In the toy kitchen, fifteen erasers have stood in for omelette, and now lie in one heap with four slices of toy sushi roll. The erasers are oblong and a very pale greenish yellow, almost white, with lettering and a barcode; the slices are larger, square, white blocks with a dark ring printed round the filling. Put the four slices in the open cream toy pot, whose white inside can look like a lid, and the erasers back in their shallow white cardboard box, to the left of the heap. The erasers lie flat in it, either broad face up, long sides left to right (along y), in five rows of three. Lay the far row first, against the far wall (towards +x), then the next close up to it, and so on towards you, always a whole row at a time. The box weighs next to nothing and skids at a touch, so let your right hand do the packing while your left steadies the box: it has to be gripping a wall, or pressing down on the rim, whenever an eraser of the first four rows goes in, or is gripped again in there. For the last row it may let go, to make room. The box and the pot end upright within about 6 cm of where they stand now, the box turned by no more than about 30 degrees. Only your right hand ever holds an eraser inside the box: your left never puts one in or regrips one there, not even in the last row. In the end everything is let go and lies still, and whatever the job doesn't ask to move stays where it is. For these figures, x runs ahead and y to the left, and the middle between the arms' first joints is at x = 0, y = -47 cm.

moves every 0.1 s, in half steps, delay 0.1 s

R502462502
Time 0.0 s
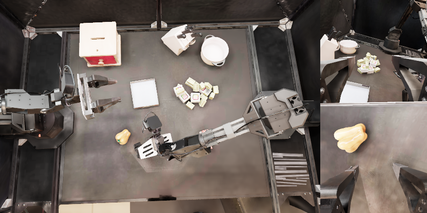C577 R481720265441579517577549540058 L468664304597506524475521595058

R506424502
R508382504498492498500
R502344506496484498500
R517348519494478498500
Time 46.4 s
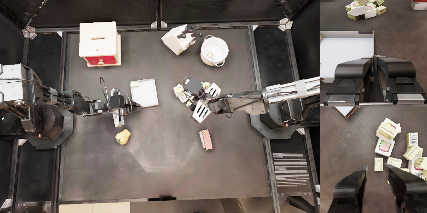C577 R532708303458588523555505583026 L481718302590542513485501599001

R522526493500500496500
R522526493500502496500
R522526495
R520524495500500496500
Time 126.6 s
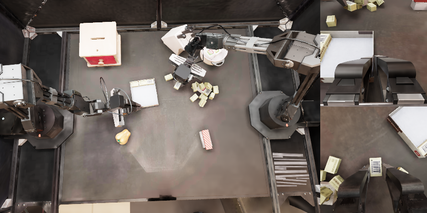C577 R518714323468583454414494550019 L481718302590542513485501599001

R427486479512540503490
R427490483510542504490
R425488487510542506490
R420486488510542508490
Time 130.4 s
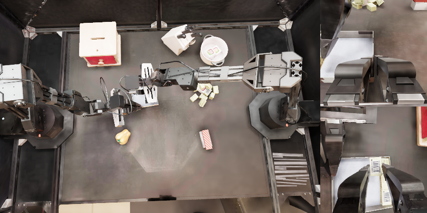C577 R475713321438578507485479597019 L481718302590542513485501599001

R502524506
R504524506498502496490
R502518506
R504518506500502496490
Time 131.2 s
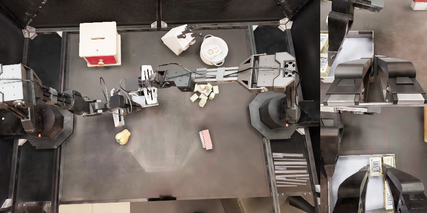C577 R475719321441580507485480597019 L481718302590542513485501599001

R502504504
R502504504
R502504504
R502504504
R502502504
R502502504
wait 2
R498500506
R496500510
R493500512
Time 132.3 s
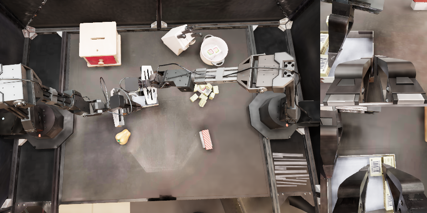C577 R475719321441580508485480597019 L481718302590542513485501599001

R496500510
R498498508
hold
hold
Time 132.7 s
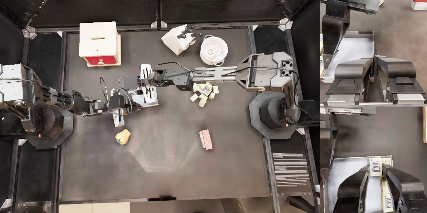C577 R474719322441580508486480597019 L481718302590542513485501599001

hold
R500498504
hold
R500500502500502500514
R500498502500502502508
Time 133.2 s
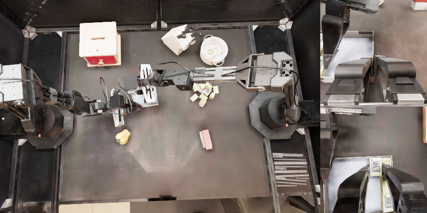C577 R474719322441580507485480597020 L481718302590542513485501599001

hold
hold
R500502496
R502504496
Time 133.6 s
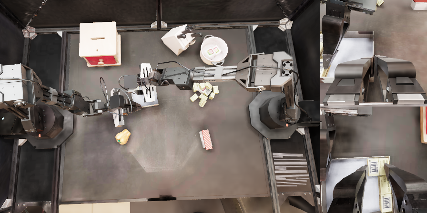C577 R473719323440580508486480597026 L481718302590542513485501599001

R500502496
R502502496
R502488496
R502476498500500502500
R516458501
R526442503502500506500
R548438504500498506500
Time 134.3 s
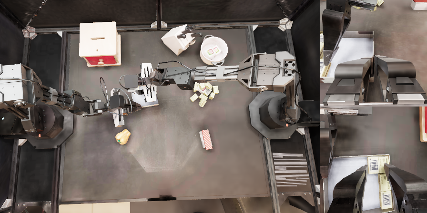C577 R475717323440580508486480597026 L481718302590542513485501599001

R564442507498496506500
R556454510496498506500
R562464509494498506500
R572472505494496504500
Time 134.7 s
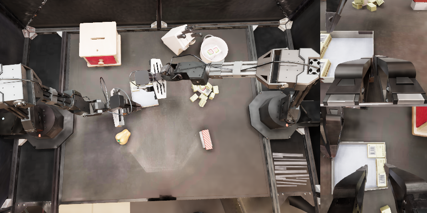C577 R485709323438579505483481597026 L481718302590542513485501599001

R578474503494496504500
R582482504494496504500
R584490504492496504500
R584496504492498504500
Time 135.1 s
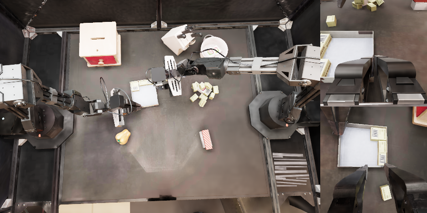C577 R498706323437578500478482596026 L481718302590542513485501599001

R584498504490498504500
R584500502490496502500
R584502502490496502500
R584502500492496502500
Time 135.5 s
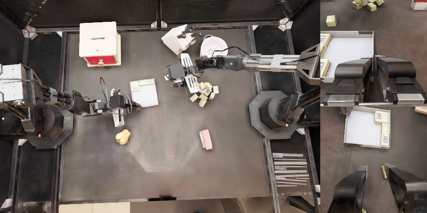C577 R512705324435576495475485596026 L481718302590542513485501599001

R586504498492496502500
R584504498490496502500
R586506498490494502500
R584506496490494502500
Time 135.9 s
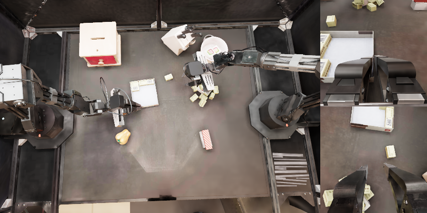C577 R527705325434575491472487595026 L481718302590542513485501599001

R580508496490494500500
R554506494492496500500
R546508492492496500500
R542510490494494500500
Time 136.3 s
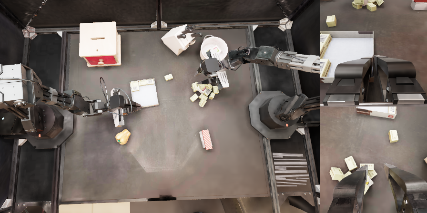C577 R539704326434574487470490595026 L481718302590542513485501599001

R542510494494496500500
R536510496492498500500
R530510493494496498500
R524508493494496500500
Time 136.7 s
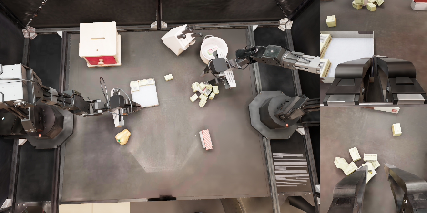C577 R545704326433573485468491594026 L481718302590542513485501599001

R522508491494496500500
R522508493494498500500
R520510491494498498500
R518510491494496498500
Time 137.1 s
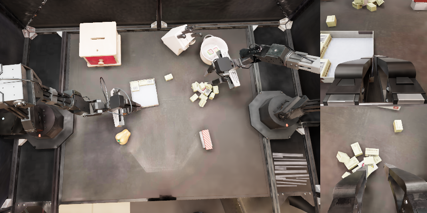C577 R548705326433573483467492594026 L481718302590542513485501599001

R514510491494498498500
R508508492
R506508492
R504508492
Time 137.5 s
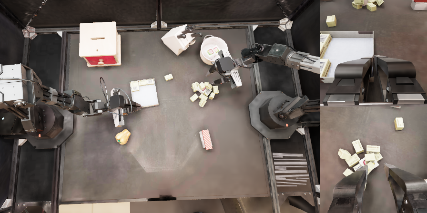C577 R550705326434573483467492594026 L481718302590542513485501599001

R504508492
R504508492
R504508494
R502506494
R502504498
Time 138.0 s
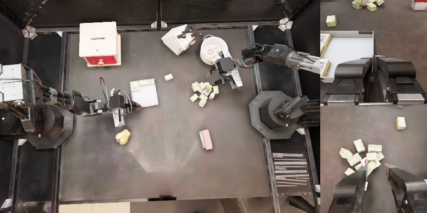C577 R550705326434573481466493594026 L481718302590542513485501599001

R500502498
hold
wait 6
R486502495500494500506
R474504491500488500506
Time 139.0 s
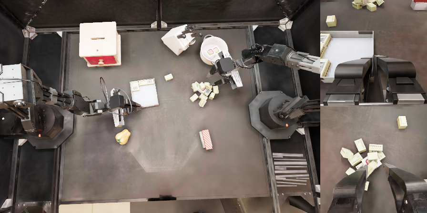C577 R550706325434573480466495594027 L481718302590542513485501599001

R462502488500484500500
R460498490502484502500
R470496493502488502500
R482496499
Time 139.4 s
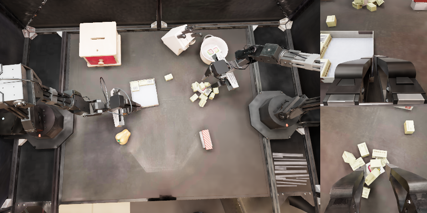C577 R546708323437573475459496591031 L481718302590542513485501599001

R488496501502498502500
R490498504500498500500
R490500504
R492500504
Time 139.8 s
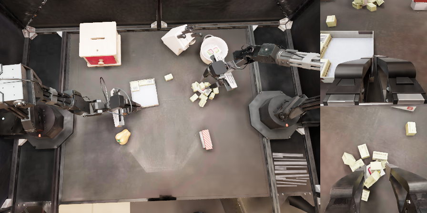C577 R545709322437573474458497591031 L481718302590542513485501599001

R492498502500498500500
R492502504498500500500
R492506504498498498500
R492508504498498498500
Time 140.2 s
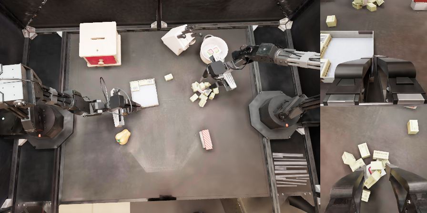C577 R545710322438574472458499591031 L481718302590542513485501599001

R492508504496498498500
R492510502496498498500
R492502504
R492496506
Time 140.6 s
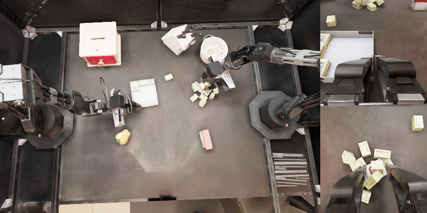C577 R545713322440574470458503591031 L481718302590542513485501599001

R492494506
R492492504
R492492506
R492492506
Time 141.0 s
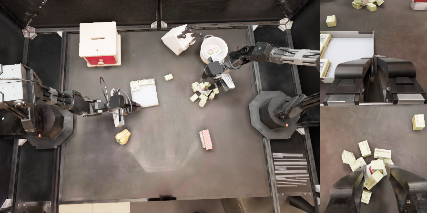C577 R545713322441574470458503590031 L481718302590542513485501599001

R494494504
R496496502
hold
hold
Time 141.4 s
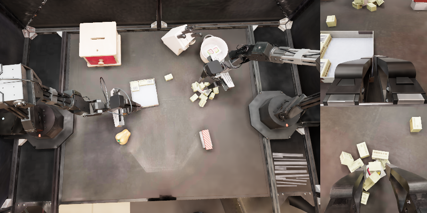C577 R544712322440574470457502590031 L481718302590542513485501599001

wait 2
R500498500502502500478
R500498500502500500478
R500498500500500500488
R502500500500500500492
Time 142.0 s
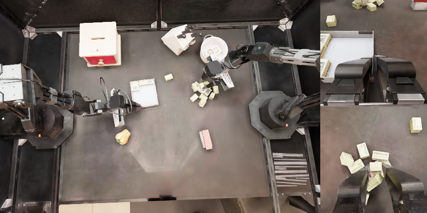C577 R544712322440574470457502590019 L481718302590542513485501599001

R500498502500500500492
R500500502500500500492
hold
hold
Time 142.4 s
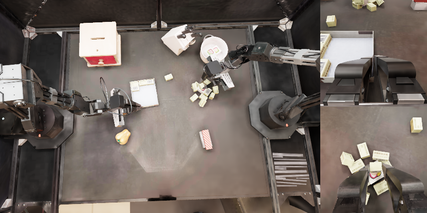C577 R544712322440574470457502590019 L481718302590542513485501599001

R500468502510500508490
R500438502517500517490
R492420500518502499490
R488420491515502477490
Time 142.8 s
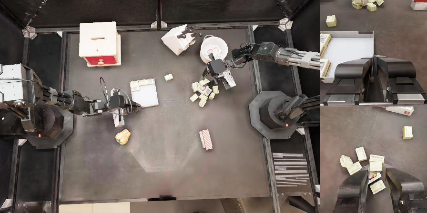C577 R544705323437573475458495591019 L481718302590542513485501599001

R460448488518498465490
R440476489522496463490
R430498491520496463490
R426506493520496463490
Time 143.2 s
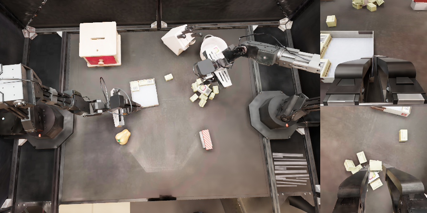C577 R537697321453587483459496591019 L481718302590542513485501599001

R428512497520496461490
R426514495518498463490
R430528495518498463490
R436542495518498463490
